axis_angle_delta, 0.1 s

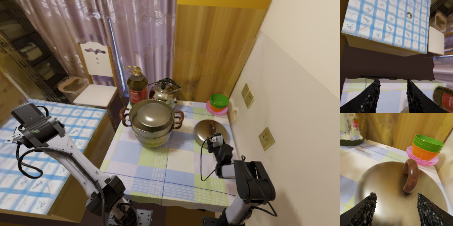R 445 -195 114, 97 14 -19, 18 -96 21, 55. L 176 535 372, 33 58 -75, 89 7 45, 37. Camera -99 53 870, 69 4 -72, 9 -100 3

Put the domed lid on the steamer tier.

right position: 2.6 -2.2 -0.1; rotation: 0.92 -0.24 -0.32 12.9; gripper: 5.5
left position: 0.0 0.0 0.0; gripper: 3.8
